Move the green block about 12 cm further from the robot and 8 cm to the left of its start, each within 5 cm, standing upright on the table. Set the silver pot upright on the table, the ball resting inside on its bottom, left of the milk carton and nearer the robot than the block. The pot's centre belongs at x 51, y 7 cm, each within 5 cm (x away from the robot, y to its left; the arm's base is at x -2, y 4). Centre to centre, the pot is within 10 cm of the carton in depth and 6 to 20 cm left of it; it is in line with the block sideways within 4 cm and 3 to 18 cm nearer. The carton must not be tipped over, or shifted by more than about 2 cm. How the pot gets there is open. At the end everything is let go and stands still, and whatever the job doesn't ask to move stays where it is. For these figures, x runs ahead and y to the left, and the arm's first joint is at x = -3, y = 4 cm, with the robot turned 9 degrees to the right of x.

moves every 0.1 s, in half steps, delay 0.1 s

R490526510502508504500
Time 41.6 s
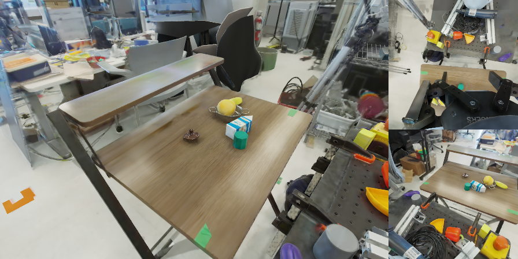C536 R563500349530595492447510416088e634410282

R478552519503514505500
R476562522503518505500
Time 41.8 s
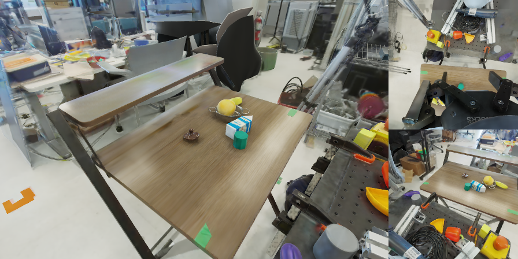C536 R562501349530595493446510416088e634410282

R471574527504522507500
R469580531505524509500
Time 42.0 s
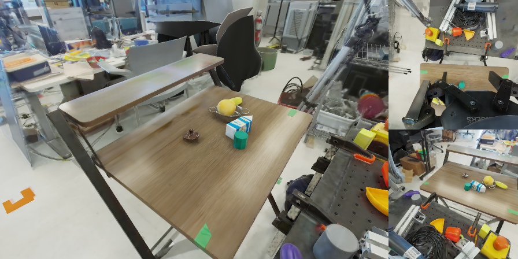C536 R560506351528596493443511418088e632410284

R465586532505526509500
R475562520502522508500
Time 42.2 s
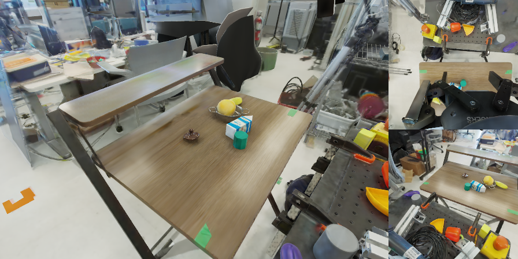C536 R558512353526596493439511422088e629410286

R473564521502522508500
R469566523503524510500
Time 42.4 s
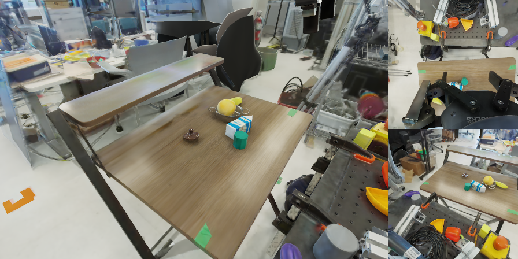C536 R556518355525597493435511425088e627411289

R465576528504528512500
R475558520502522508500
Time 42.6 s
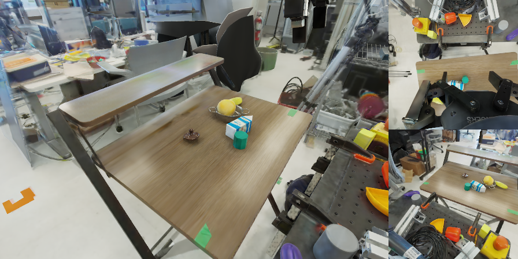C536 R554522357523597493432511428088e625412291

R474564523502522508500
R469568526503524510500
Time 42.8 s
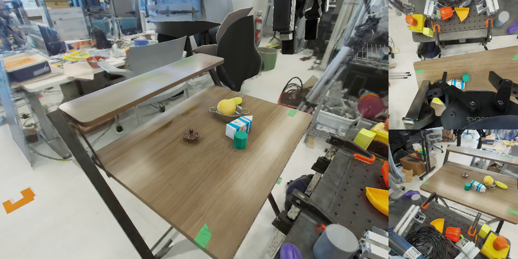C536 R552527359521598493428511431088e622412294

R464578531504528512500
R476560522502522508500
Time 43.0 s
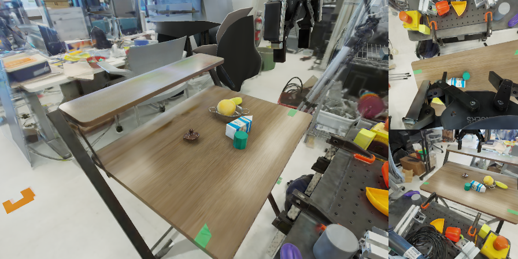C536 R549534361518598494424510436088e619414297

R474564523502522508500
R470568525503524510500
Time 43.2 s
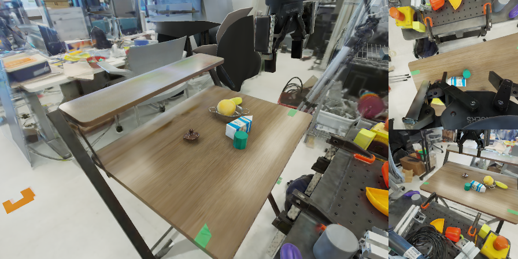C536 R548538362516598494421509439088e617415299

R464576531504526512500
R474558523502522508500
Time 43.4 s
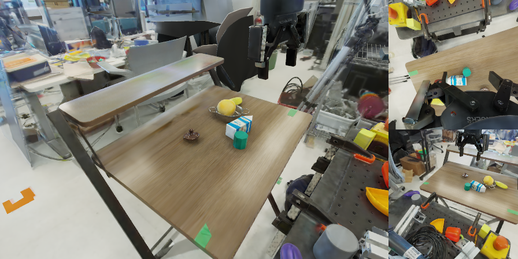C536 R546542364514599495418508443088e615416301

R475564525501522506500
R470568530502522508500
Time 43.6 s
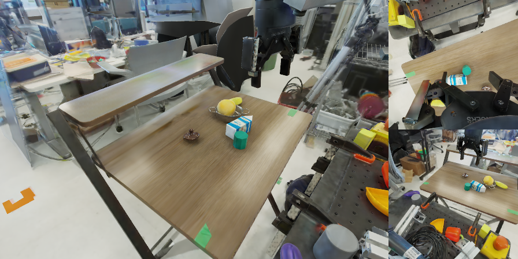C536 R544548365512599495416508447088e613418304

R462576534503524510500
R469560531502520508500
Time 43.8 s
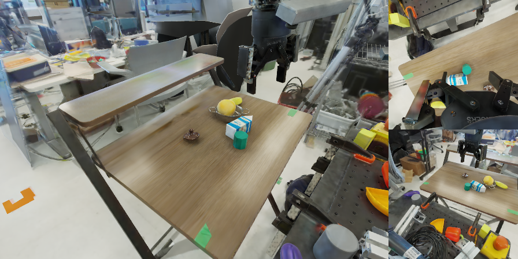C536 R543552367510599496413507451088e610419306

R470566528501520506500
R470570528504522507500
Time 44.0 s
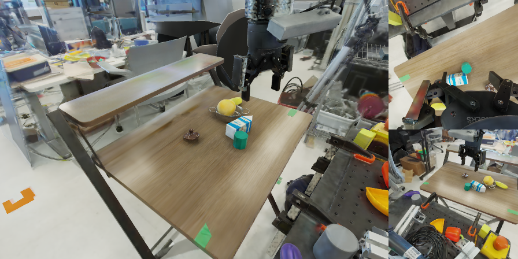C536 R541558368508600496411506454088e608421309

R470572528505524509500
R475564525504522507500
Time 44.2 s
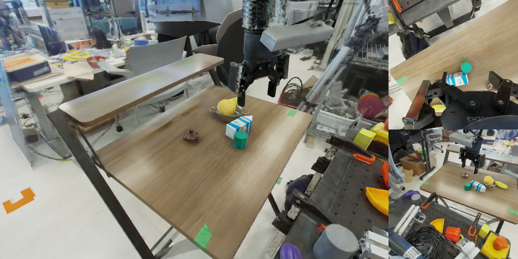C536 R539563369506600497409504458088e605424312

R479558520503520505500
R480548518503518505500
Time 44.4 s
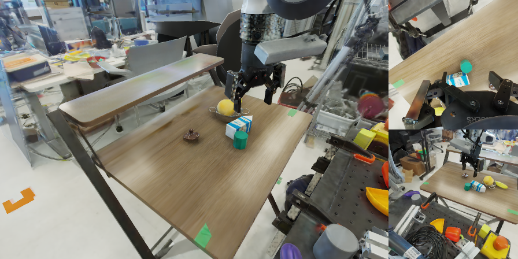C536 R538569371504600498407503464088e603426314

R483540514503516505500
R484534513503516505500
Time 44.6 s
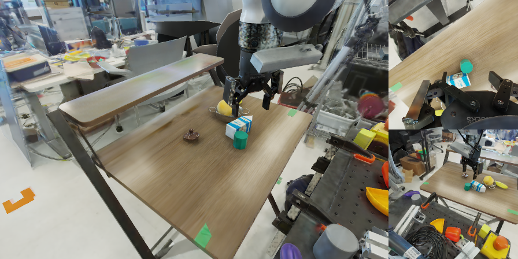C536 R538572371503600498406503466088e602428316

R485528510502514504500
R487522509502512504500
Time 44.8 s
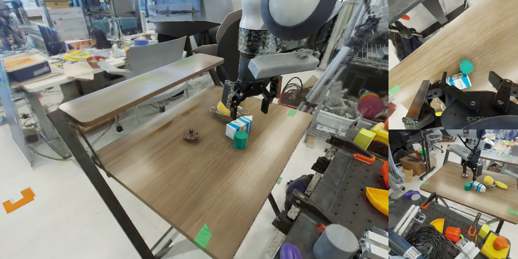C536 R537574372502600499405502469088e600429317

R487520509502510504500
R487520509502510504500
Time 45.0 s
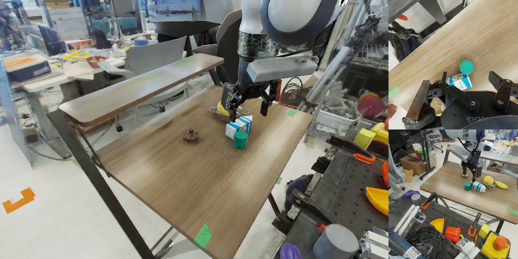C536 R537576372501600499404501470088e600430318

R489520508502510504500
R490518507501510502500
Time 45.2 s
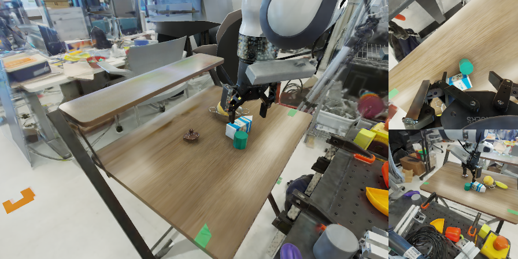C536 R537577372501600499404500472088e599430318

R490512507501508502500
R490506507500506500500
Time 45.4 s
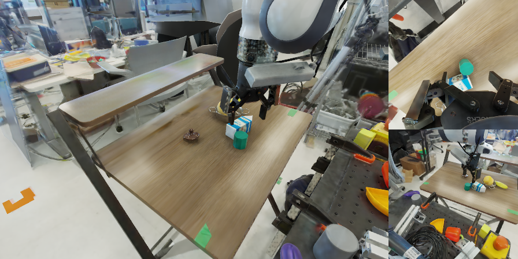C536 R537578372500600499404500473088e599431319

R490502507
R490500507
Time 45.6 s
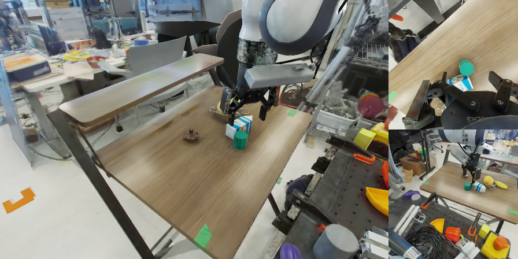C536 R537579372500600499404500473088e598431319

R492500507
R494502506
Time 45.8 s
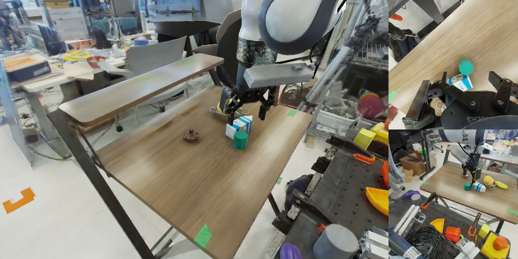C536 R536579373500600500403500474088e598432319

R496502502
hold
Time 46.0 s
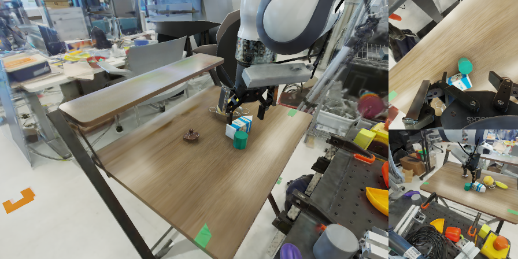C536 R535579373500600500403500475088e598432319

hold
hold
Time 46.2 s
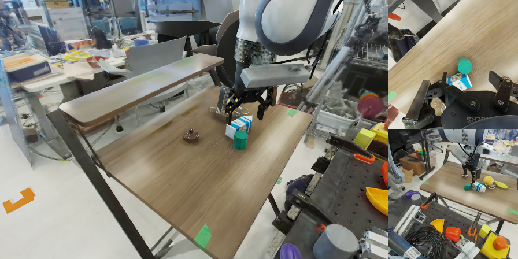C536 R535579373500600500403500475088e597432319

hold
hold
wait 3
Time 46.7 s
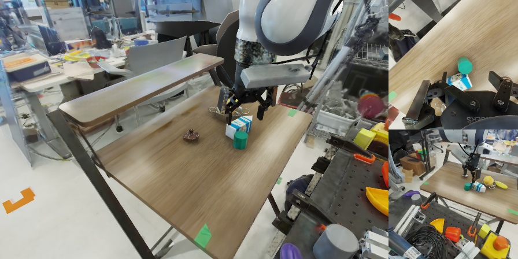C536 R535579373500600500403500475088e597432319

hold
hold
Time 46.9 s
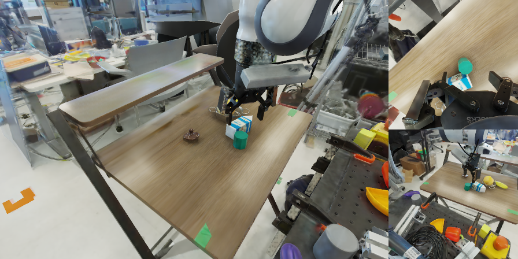C536 R535579373500600500403500475088e597432319

R500524500500498500500
R499550498501496502500
R499570498501494502500
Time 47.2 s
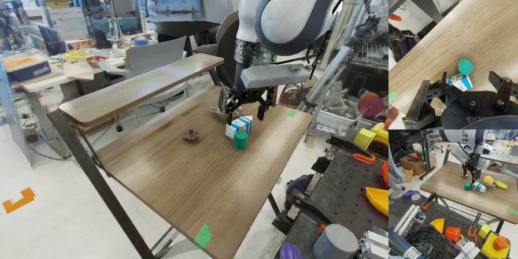C536 R536580373501600499403500475088e597433319

R495584503504492503500
R490576507504492503500
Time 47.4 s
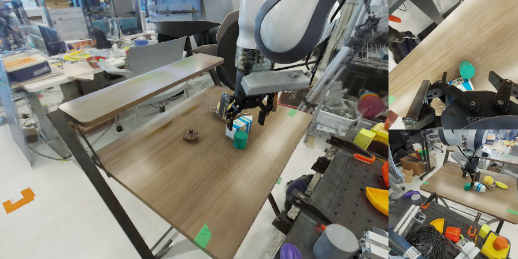C536 R537584372501600498403501475088e595435320

R490566510504492503500
R489546513505494504500
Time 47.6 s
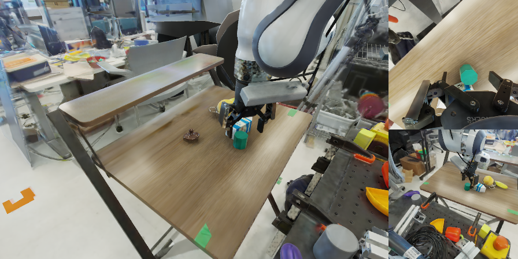C536 R537590371502600498403501475088e593438322

R490530515505494504500
R491518514505494504460
